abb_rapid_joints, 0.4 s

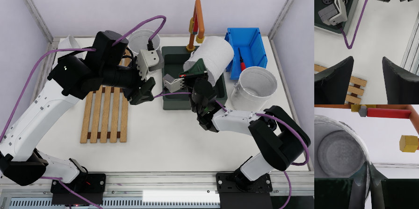R joints 38 89 36 53 32 -94, 395 -146 238, 99 12 1, -2 7 100, 2. L joints -45 80 100 -61 22 18, 200 31 344, 24 -75 -61, -95 -31 0, 39. Camera -171 1 943, 48 1 -88, 0 -100 -1
T_ROB_R: MoveAbsJ [38.3,89.0,36.0,52.9,31.5,-93.8], vmax, fine, tool0;
T_ROB_R: g_MoveTo 2.0;
T_ROB_L: MoveAbsJ [-44.6,80.1,99.7,-61.0,21.5,17.7], vmax, fine, tool0;
T_ROB_L: g_MoveTo 39.1;

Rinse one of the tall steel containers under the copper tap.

T_ROB_R: MoveAbsJ [39.1,89.9,36.0,58.1,35.2,-97.3], vmax, fine, tool0;
T_ROB_R: g_MoveTo 0.0;
T_ROB_L: MoveAbsJ [-45.4,81.5,100.9,-61.8,20.4,18.2], vmax, fine, tool0;
T_ROB_L: g_MoveTo 38.7;
